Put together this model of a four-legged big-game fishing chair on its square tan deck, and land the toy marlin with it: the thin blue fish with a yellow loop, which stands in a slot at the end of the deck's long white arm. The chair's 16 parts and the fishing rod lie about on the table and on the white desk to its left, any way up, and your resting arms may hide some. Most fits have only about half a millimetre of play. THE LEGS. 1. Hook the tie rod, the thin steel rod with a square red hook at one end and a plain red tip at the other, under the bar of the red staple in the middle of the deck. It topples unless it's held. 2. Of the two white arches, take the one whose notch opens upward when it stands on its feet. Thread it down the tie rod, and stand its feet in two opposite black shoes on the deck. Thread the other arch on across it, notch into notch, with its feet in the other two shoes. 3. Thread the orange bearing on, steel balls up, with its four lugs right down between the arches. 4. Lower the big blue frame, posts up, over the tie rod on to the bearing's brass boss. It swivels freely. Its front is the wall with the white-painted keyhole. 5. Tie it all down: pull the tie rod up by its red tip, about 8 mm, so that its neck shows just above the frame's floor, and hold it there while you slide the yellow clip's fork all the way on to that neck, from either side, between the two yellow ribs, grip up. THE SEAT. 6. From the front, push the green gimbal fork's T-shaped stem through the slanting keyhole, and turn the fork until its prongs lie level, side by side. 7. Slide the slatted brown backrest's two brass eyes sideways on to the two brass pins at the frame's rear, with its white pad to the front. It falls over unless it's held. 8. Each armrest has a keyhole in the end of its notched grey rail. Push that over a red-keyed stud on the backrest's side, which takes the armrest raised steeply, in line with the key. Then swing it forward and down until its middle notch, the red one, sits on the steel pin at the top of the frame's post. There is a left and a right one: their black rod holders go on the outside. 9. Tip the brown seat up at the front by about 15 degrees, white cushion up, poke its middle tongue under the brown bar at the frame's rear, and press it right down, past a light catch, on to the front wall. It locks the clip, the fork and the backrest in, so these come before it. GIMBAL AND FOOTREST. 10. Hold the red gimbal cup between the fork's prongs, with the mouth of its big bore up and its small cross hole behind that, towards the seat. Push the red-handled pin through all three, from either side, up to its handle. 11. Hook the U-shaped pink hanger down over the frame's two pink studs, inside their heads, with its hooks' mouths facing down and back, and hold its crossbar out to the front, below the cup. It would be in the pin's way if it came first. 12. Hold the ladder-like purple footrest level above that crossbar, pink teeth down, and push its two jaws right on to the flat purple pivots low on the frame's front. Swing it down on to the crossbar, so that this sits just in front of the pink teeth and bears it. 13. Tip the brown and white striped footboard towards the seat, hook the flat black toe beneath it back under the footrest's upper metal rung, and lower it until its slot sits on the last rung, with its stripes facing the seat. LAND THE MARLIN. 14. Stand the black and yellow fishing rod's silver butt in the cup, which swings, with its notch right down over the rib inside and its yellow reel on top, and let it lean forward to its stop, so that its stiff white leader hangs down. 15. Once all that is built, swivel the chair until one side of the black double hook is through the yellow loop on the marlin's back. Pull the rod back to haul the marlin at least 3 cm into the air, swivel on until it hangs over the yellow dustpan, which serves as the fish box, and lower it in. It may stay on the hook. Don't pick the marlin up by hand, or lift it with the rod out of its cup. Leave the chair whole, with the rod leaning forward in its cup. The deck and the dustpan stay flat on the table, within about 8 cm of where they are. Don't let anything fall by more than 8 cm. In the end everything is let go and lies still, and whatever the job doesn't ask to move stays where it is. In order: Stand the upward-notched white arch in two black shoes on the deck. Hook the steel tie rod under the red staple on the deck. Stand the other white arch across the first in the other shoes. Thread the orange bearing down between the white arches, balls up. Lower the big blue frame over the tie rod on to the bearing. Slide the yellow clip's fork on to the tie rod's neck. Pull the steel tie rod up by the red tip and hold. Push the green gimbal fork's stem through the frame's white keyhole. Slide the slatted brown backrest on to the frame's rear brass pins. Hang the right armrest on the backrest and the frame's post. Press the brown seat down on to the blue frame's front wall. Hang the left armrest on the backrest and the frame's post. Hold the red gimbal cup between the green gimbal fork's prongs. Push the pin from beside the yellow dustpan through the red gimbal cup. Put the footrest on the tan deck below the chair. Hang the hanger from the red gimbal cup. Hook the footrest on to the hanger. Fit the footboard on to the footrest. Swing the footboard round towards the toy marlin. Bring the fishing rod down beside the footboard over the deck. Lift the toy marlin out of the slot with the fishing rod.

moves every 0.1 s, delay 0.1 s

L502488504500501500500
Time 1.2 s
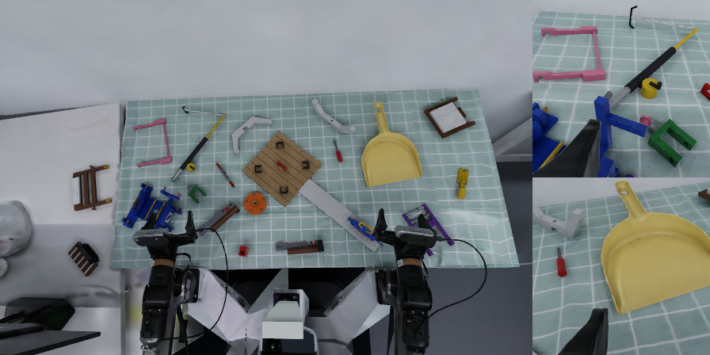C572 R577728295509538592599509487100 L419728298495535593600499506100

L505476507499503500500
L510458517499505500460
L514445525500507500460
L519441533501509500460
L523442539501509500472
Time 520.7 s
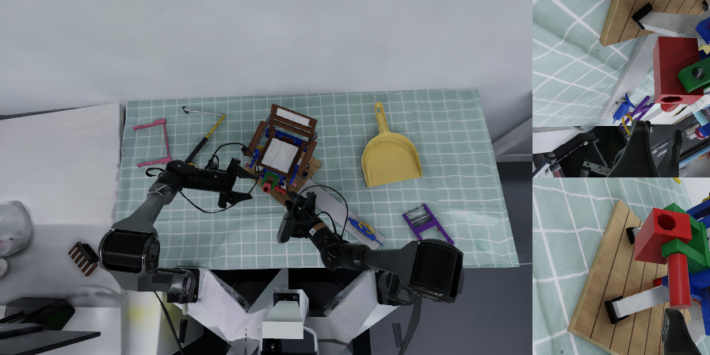C572 R502733308452547574530429564026 L476731317579561502537449578054

R532474496499505510540 L495493492509507504500
R534474499498505511540 L497495491509508504500
R535477502496505513540 L498495490510509505500
R536479505495506515528 L498495489512510506500
R531483505495505513511 L499496489511510506500
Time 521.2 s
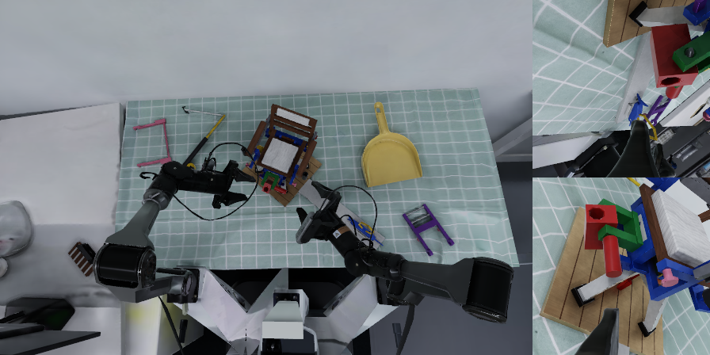C572 R515722307451540578546436562093 L474728315576565504545443568054

R529484507493503512500 L500496488513512507500
R530484509491502510500 L500496487515514508500
R533492510487503504500 L500495487518515508500
R534499510484503497500 L499495488519515509500
R535504509483504492500 L498495489519514508500
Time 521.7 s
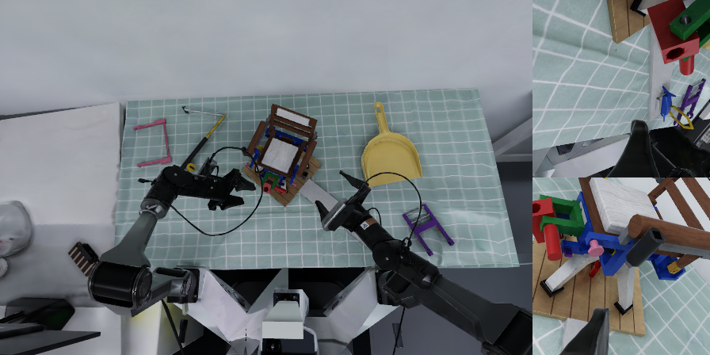C572 R530717311452542577560451563099 L473724310571570504561436547054

R537507507483505489500 L498496490518513508500
R528507503487504491500 L498499493513509506500
R531508501487507491500 L499500493513509506500
R536509501486509491500 L498499492514510507500
R531506502489508493500 L499500494512509506500
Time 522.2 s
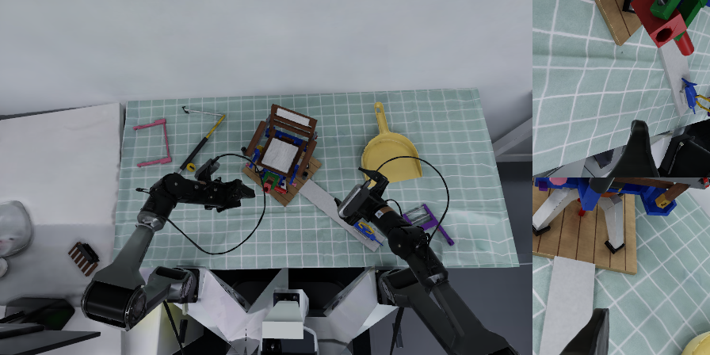C572 R545720313466563569560458568099 L473720305565575509573434520054

R533507499487508492500 L498499494513510506500
R537508498486509492500 L498498494515511506500
R531507498488508493500 L498499495512509505500
R533507495487509493500 L498498495513509505500
R537509493484511493500 L498497495515510506500
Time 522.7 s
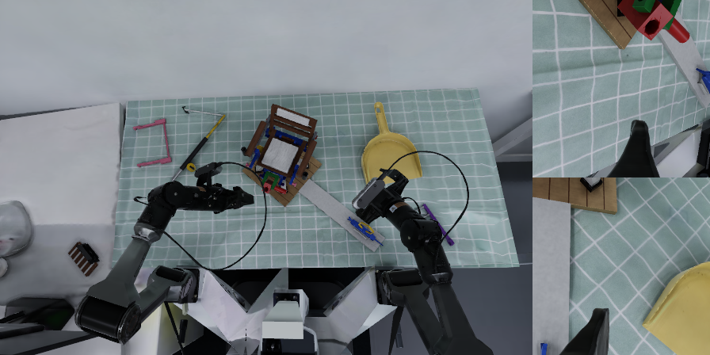C572 R557721312479575563565462566099 L472718303562577513578438499054

R532508494486510494500 L499498496513508505500
R534508492485510494500 L498497496514509505500
R538508490484512494500 L498496496515510506500
R531506492486510495500 L499498497513508505500
R533506489485511495500 L498497497514509505500
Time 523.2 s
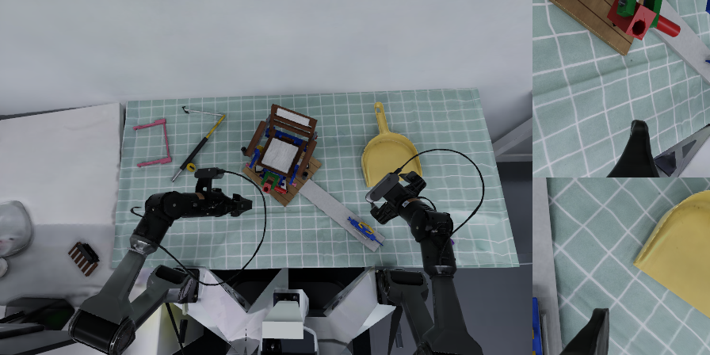C572 R570724309493585552570468563099 L471715301559578519580444479054

R537506486483512495500 L498495497516510505500
R530505488486510497500 L499496498513508504500
R532506486485511497500 L499495498514509504500
R536506485483512497500 L498493497516510505500
R529505488486510497500 L499495498513508504500
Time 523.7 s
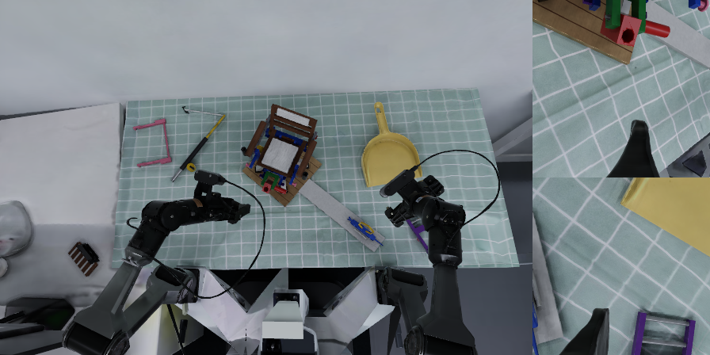C572 R581725304503593536578475558099 L470712299558577526579454460054

R531506486484510497500 L498494498514508504500
R535507484481512498500 L498493498516509505500
R542511483478514499500 L498489497520511506500
R543514482477514500500 L498488497521512506500
R530511486483509500500 L498492499515508504500
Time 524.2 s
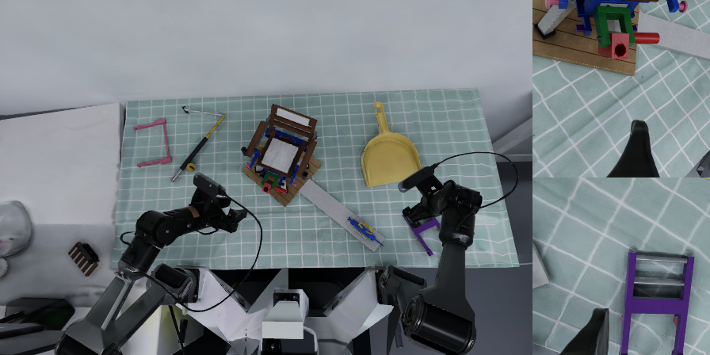C572 R596730299510599510586487549099 L468707296557574535574472439054

R526518489485507501500 L499493500514507503500
R524522491486506502500 L499494500513507503500
R524525492486506502500 L500494500513507503500
R520519494489504502500 L500496500510505502500
R514517496493503501500 L500496501508504501500
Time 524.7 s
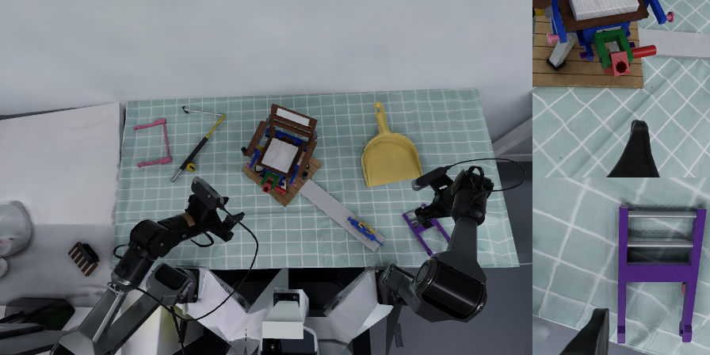C572 R604738295507599491590498544099 L467703295558570541569485429054

R511516498496502500500 L500497501508504501500
R508515498497501500500 L501497501507504501500
R506515496496501500500 L501497502506502501500
R505514495496501501500 L501498502506502500500
R505514495496501501500 L501498502506502500500
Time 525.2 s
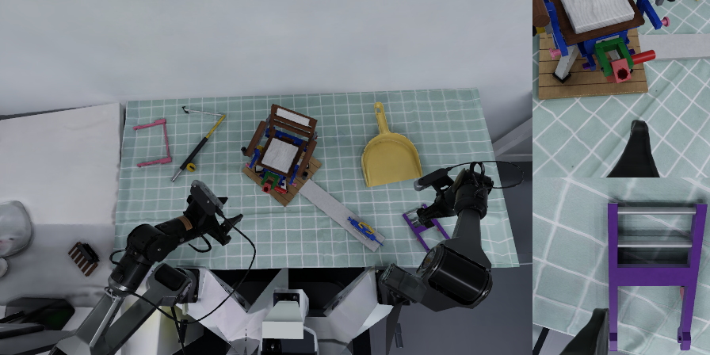C572 R607742296507599490590498543099 L467702295558569543566491425054

R504511495497501501500 L501498502504501500500
R503508495497501501500 L501497501506502500500
R503506495497501500500 L501495501508504501500
R503505495497501500500 L501495501508504501500
R503504495497501501500 L502497502506503501500
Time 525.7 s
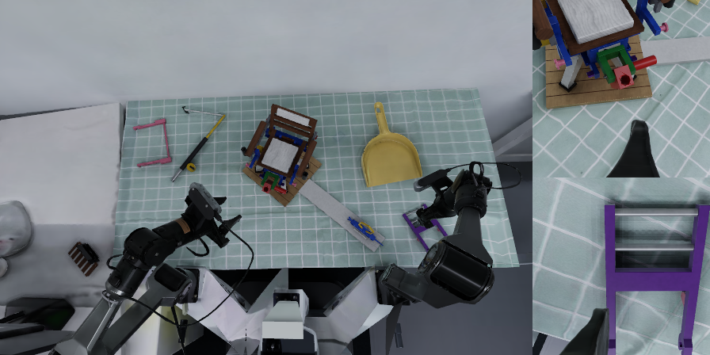C572 R607744296507599489590498543099 L466699294559566546563498422054

R502504495497501501500 L502499502504501500500
R502503495 L502500503
R501501497 L502500503
L502501503
L502501502
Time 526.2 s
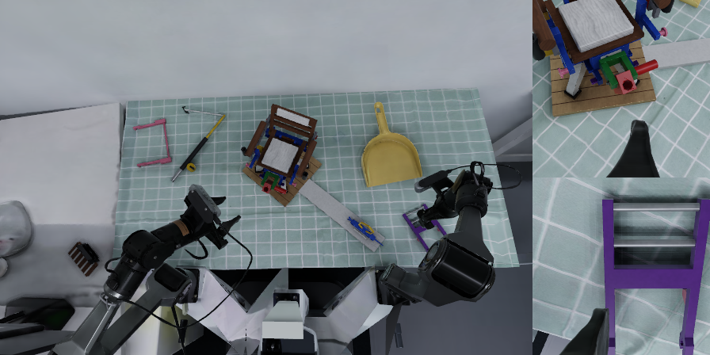C572 R608745295506599488591499542099 L466699294560564548562501422054

L501501501
hold
hold
hold
R498511498499501501500
R496521496498501501500
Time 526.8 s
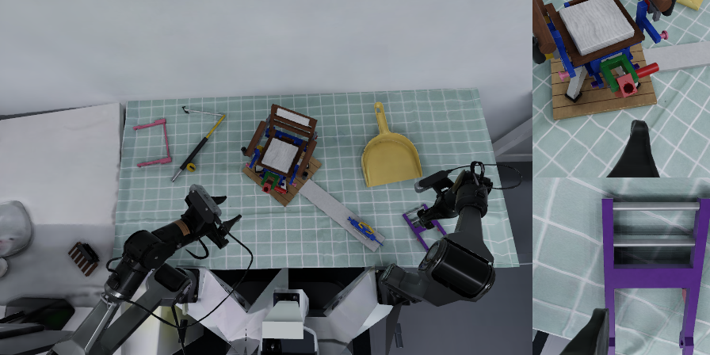C572 R608746295506599487591500542099 L467699294560564548562501422054

R495529495498501502500
R495530496
R496526498499500501500
R497522499
R498517500
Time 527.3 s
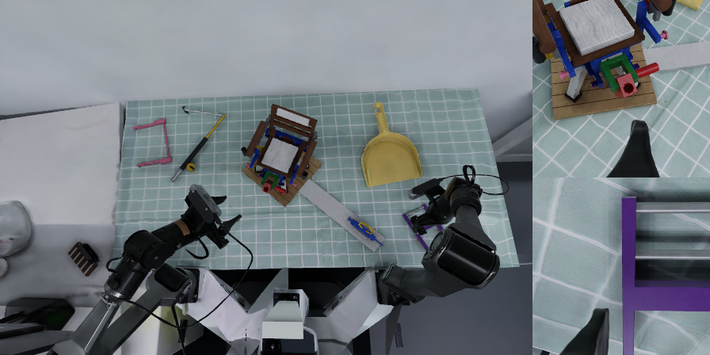C572 R606756292503599483591504541099 L467699294560564548562501422054

R498514500
R499512501
R499510501
R499509501
R499509501
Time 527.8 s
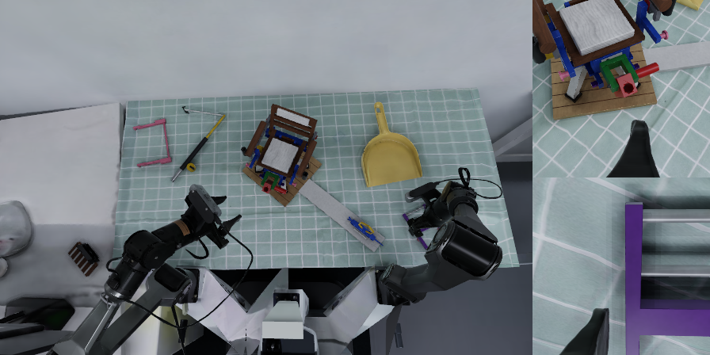C572 R605761291503599483591504541099 L467699294560564548562501422054

R499509501
R499507502
R499504502500500500460
R499502502500500500460
R499500502501500500460
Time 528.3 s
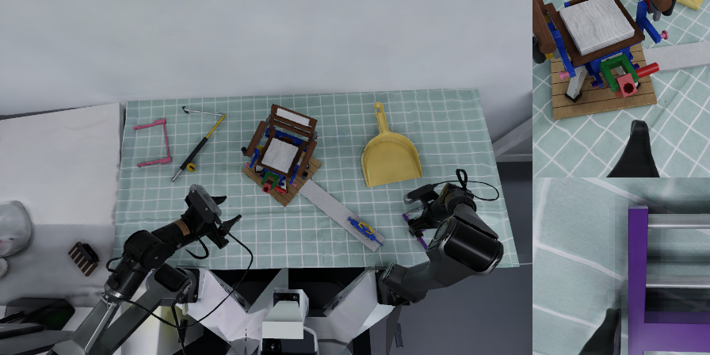C572 R605764290503598483591505540080 L467699294560564548562501422054

R499500502501500500460
R499500503501500500460
R499500503501500500460
R499500502
R500500502
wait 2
R499488502 L496499507500496500500
R499477504501500499490 L492499513501492499500
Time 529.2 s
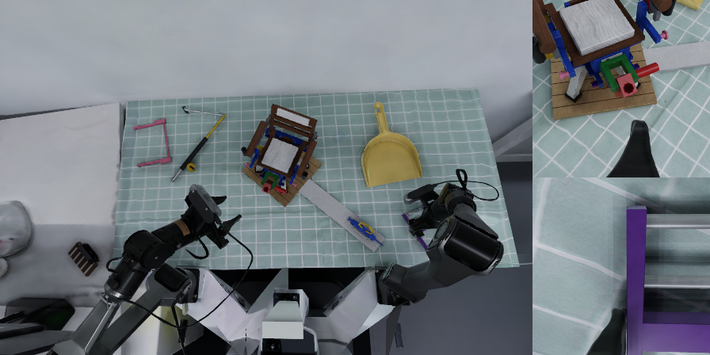C572 R605764290503598483591505540080 L467699295560564548562501422054

R500464507504500497490 L488498521502488499500
R500455509506499495490 L484497525502486499500
R500454509507499495490 L483497526502486499500
R498453509510500493490 L481497527502485499500
R496453509512500492490 L480495528503484498500
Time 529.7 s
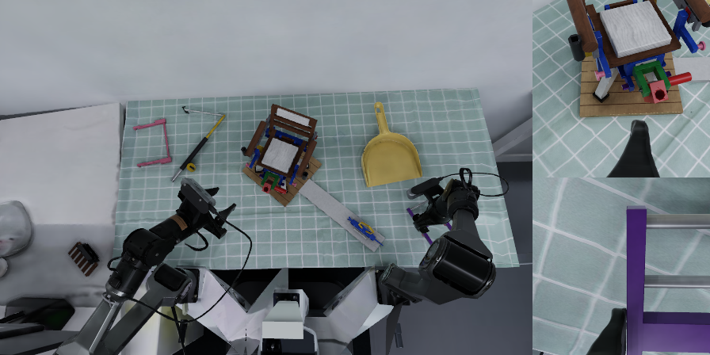C572 R605749293509599490591496542080 L461698302552562559574501433054

R495455508513500492490 L480495527503484498500
R494455507515500491490 L477493529504482497500
R493453507517500490490 L473491532505481497500
R495464505514500492490 L478493525504485498500
R493464503515499492490 L476491525505484498500
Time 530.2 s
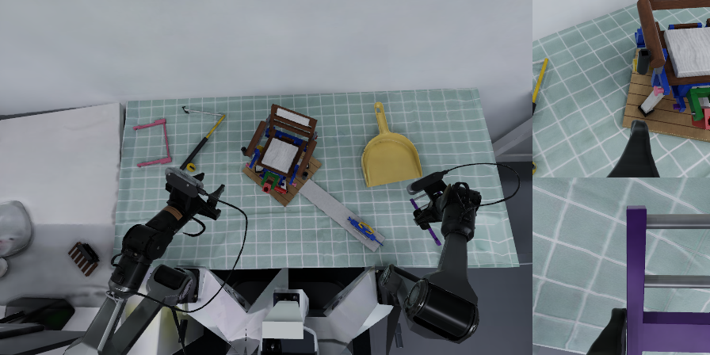C572 R602735296519598508589479540080 L453696312540557571587501450054

R491461502518498491490 L472489527506483497500
R486457501521496491490 L470488527507482497500
R484459499521495491490 L473488524506484497500
R481462498521493493490 L483492516504490498500
R479464497521491493490 L490495510502495499500
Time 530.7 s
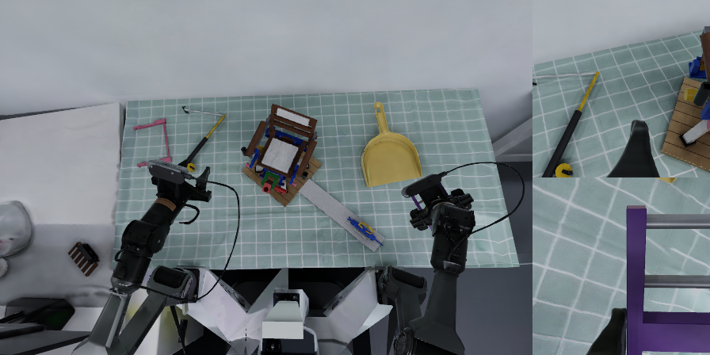C572 R596718297528589537583458537080 L443693322525551582596501471054

R477467497520489495490 L495496505
R476469497520487495490 L498496504
R475472497518485496490 L499496503
R473474498517483497490 L499496503
R473477498515481497490 L499496503
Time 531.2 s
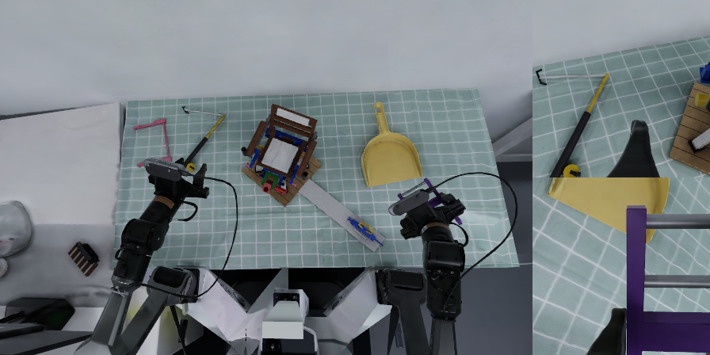C572 R584708296522574563572444541080 L442693322524551583596500472054

R472479498514480498490 L499496502
R472482498512479497490 L500497501
R471484498511478497490 L500498501
R470486497509477497490
R469486496508476497490
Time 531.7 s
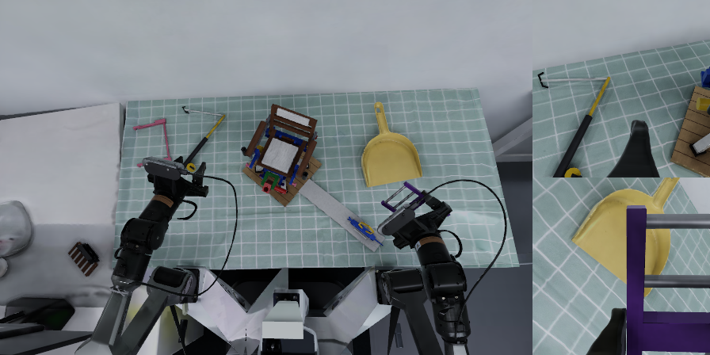C572 R574703295506566575559437551080 L442692323524550583596500473054

R469487496507476497490
R469487496507476497490
R479489498506484498490
R482489497506486498490
R483489497505486498490
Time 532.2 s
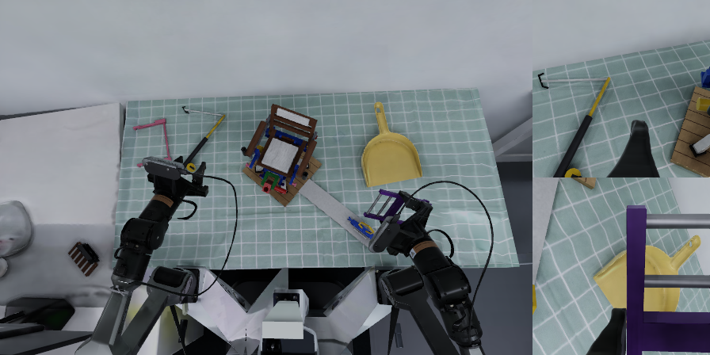C572 R563701294486563576538433563080 L442692323524550583596500473054

R482488497505485498490
R487489499505490500490
R490488500505492500490
R492488501505494499490
R492488501504494499490
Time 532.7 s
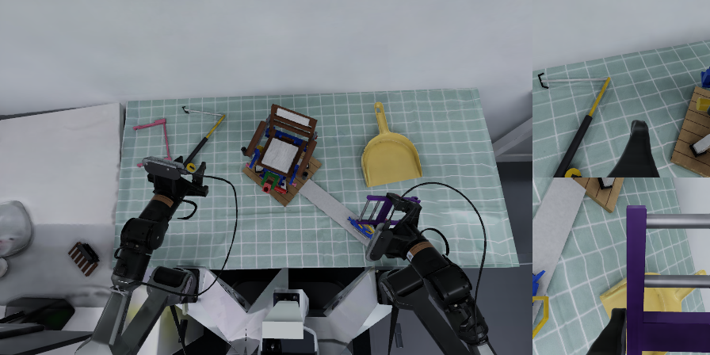C572 R557701292475563574526431568080 L442692323524550583596500473054

R491488500504493499490
R490488500504492499490
R489489501503492499490
R491490501503494500490
R495491502503497500490
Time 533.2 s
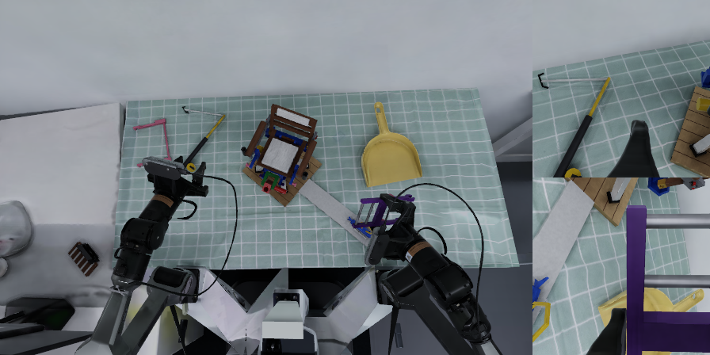C572 R553700291469563571517430569080 L442692323524550583596500473054

R499491503503499501490
R499491503503500501490
R499491503503500501490
R500491503503501501490
R500492503
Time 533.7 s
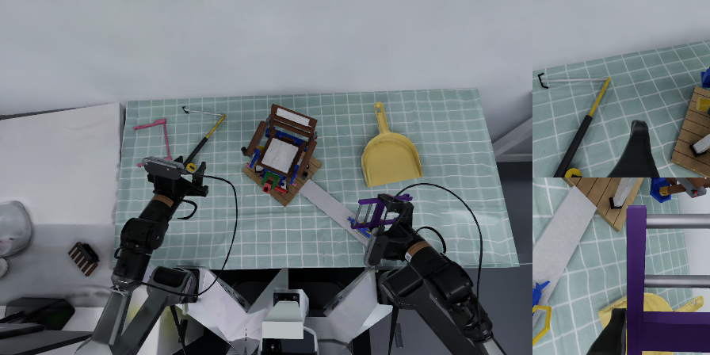C572 R553700291468562571516429569080 L442692323524550583596500473054

R500495502
R499498501
hold
hold
R490499498500492498490
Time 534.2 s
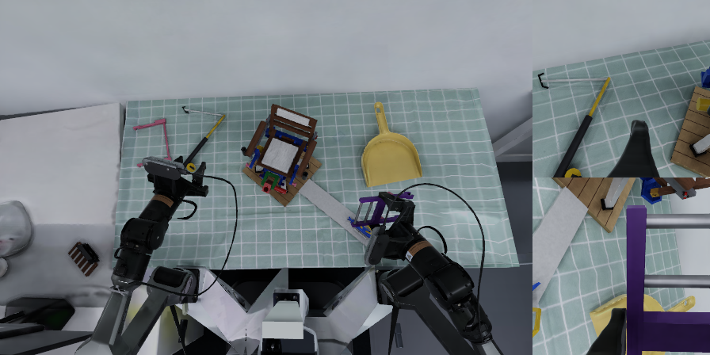C572 R553698292468560573516428567080 L442692323524550583596500473054

R481498496500485495490
R473498494500479493490
R471499494500477491490
R470501494500477490490
R469501494499477490490
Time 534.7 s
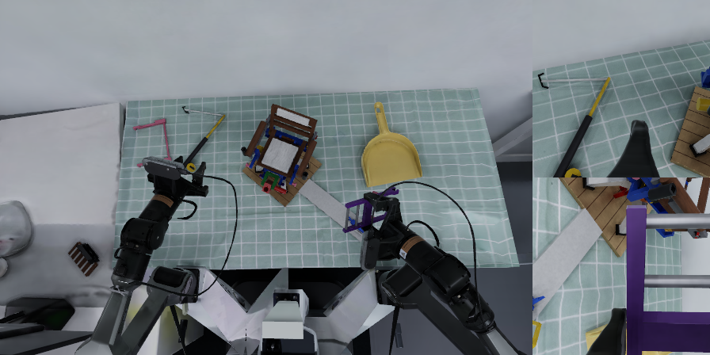C572 R544697291457564564493427568080 L442692323524550583596500473054

R468502494499478489490
R467503494499478489490
R466506494499479488490
R467508496500480486490
R466510497500480485490
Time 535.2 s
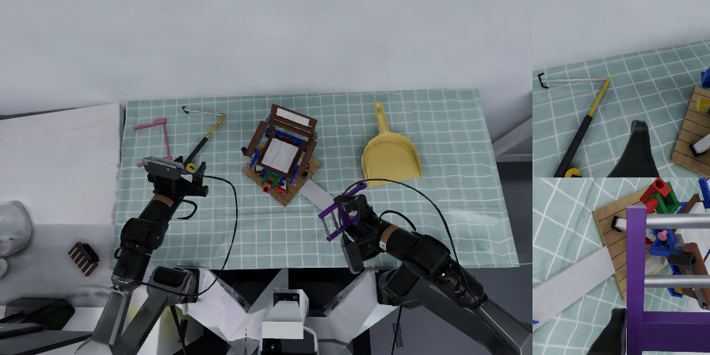C572 R529698289449572547462432563080 L442692323524550583596500473054

R466512499500480484490
R465516499500481483490
R464519498499481483490
R477514497499487488490
R478516498500488487490
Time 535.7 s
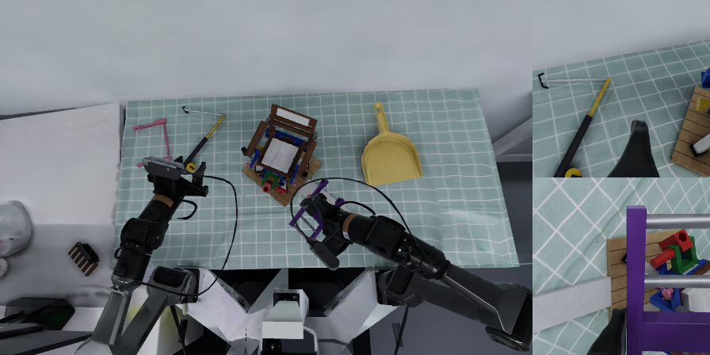C572 R513704290455583534435444551080 L442692323524550583596500473054

R475520497500487486490
R479517497500489488490
R479521497500488487490
R477524497500487486490
R478523497500488487490
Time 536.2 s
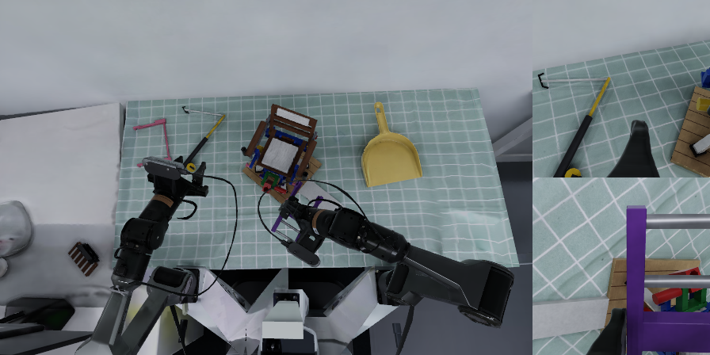C572 R501711290463589526420455540080 L442692323524550583596500473054

R479527496500488487490
R479529496500488486490
R480530496500488486490
R481532496500489486490
R482534495501489486490
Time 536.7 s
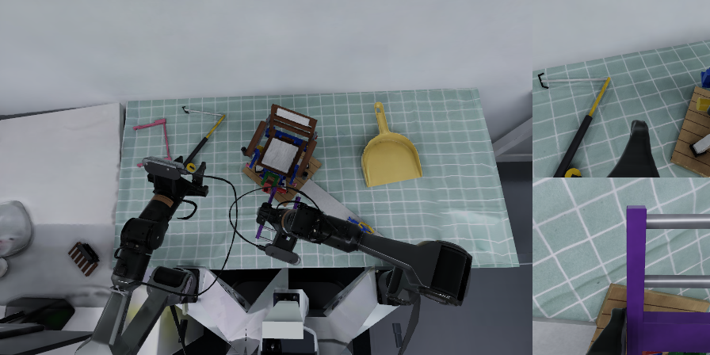C572 R491722289473594520410468529080 L442692323524550583596500473054

R482536495501488486490
R491525495501491490490
R493525496500492490490
R491528495500492490490
R488536495500490488490
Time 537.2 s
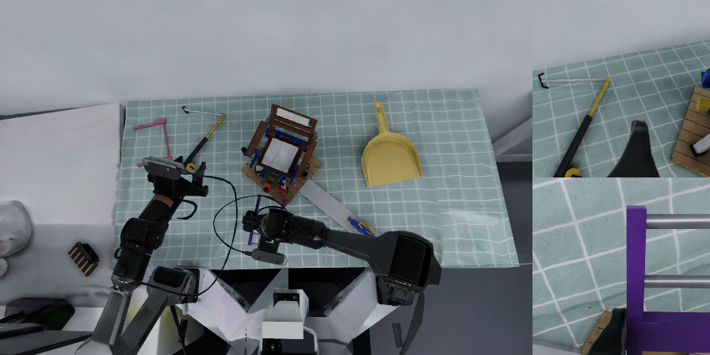C572 R483736288484597517403481517080 L442692323524550583596500473054

R494527495501492490490
R496526496501493491490
R496525496501493492490
R496527496501493492490
R497524496500493493490
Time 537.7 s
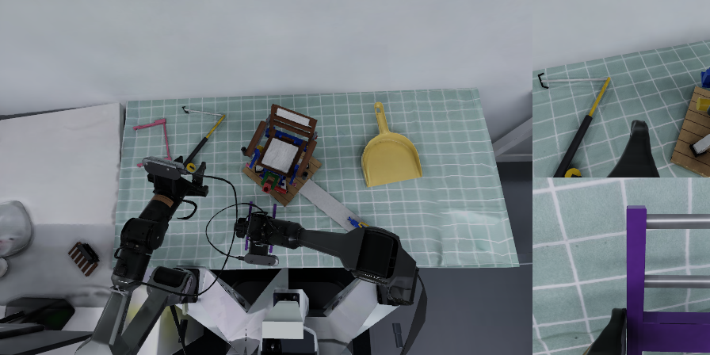C572 R479748287493599515401492509080 L442692323524550583596500473054

R499515497501495495490
R500511498501496496490
R501510498501497497490
R501510499501497497490
R502509499501497497490
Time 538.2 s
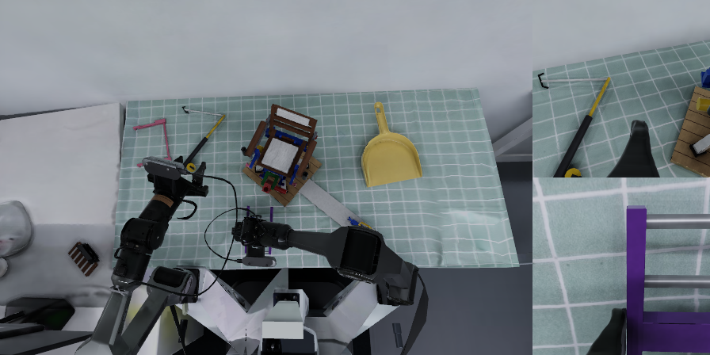C572 R477756286497599514400497505080 L442692323524550583596500473054

R502508498501497497490
R502507498501497497490
R502506498501497497490
R503505498501497497490
R503502499501497498490
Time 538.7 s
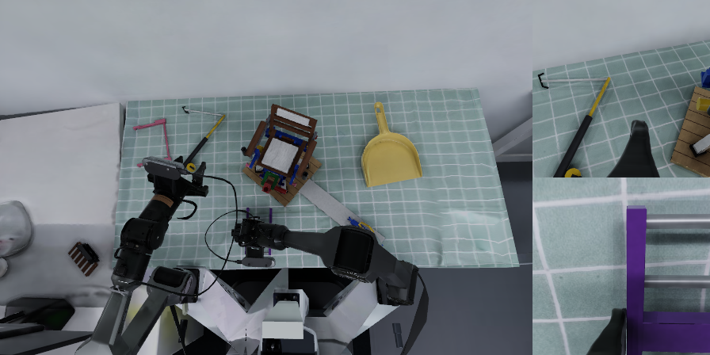C572 R477760286499599514400499504080 L442692323524550583596500473054

R503500499501498498490
R504499499
R504499499
R504498499
R504498499
R504498499
R503499499
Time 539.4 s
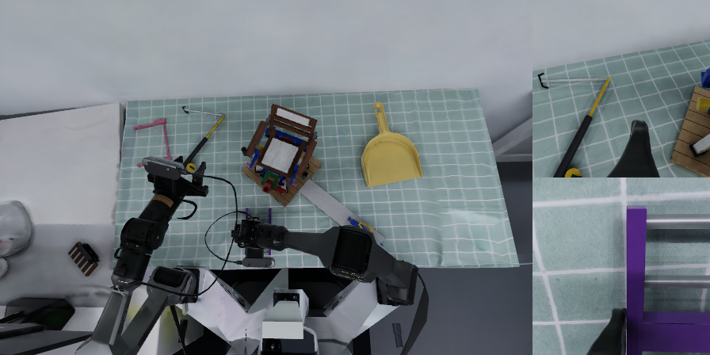C572 R477760286499599515400499502080 L442692323524550583596500473054

R503499499
R503499500
R503499500
R502499500
R502499500
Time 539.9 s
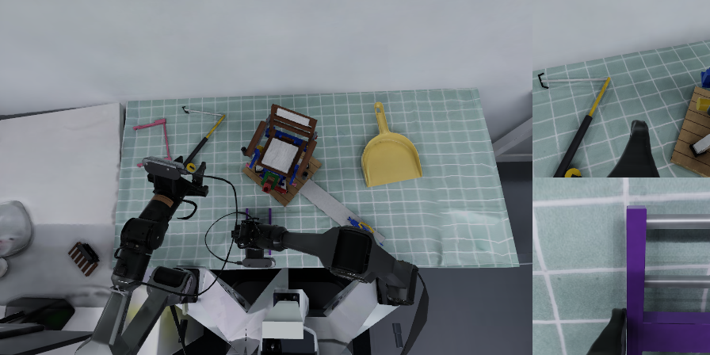C572 R477760286500599515400499502080 L442692323524550583596500473054

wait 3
R501503500501500499490
R500506501502500498490
R500508501502500498490
R500511500502501498490
R500513500503502497490
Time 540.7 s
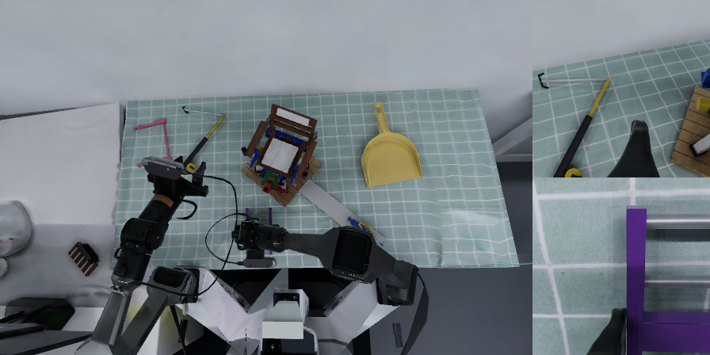C572 R477760286501599517400501500080 L442692323524550583596500473054

R500514500503502497490
R500511500502502498490
R499508499
R499506499
R499506499
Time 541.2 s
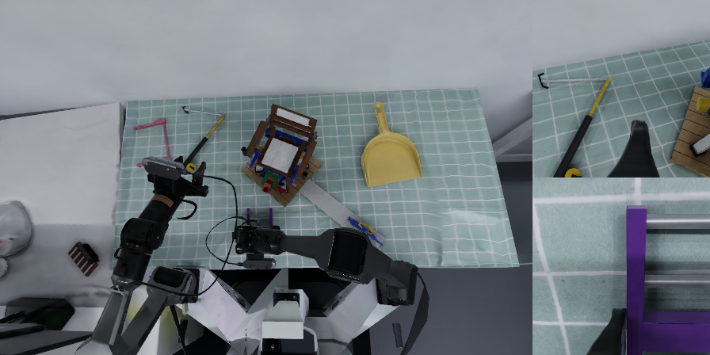C572 R478762286503598520400503501080 L442692323524550583596500473054

R499506499
R499506499
R499505499
R498502500
R498502500
